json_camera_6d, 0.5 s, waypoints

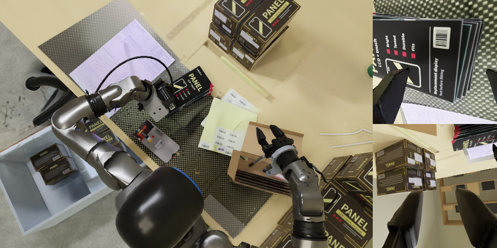R 206 14 736, -27 -64 72, -96 23 -15, 33. L -75 -79 898, 42 10 90, -76 57 30, 77. Camera 916, 0 -20 -98
{"right": {"position": [0.206, 0.014, 0.736], "rotation": [0.071, 0.732, 0.678, -0.961, 0.232, -0.151], "gripper": 0.033}, "left": {"position": [-0.075, -0.079, 0.898], "rotation": [0.486, 0.813, -0.320, -0.764, 0.573, 0.297], "gripper": 0.077}}

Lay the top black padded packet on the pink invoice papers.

{"right": {"position": [0.207, 0.014, 0.736], "rotation": [0.069, 0.733, 0.677, -0.961, 0.230, -0.151], "gripper": 0.034}, "left": {"position": [-0.076, -0.076, 0.913], "rotation": [0.481, 0.817, -0.318, -0.766, 0.568, 0.300], "gripper": 0.078}}
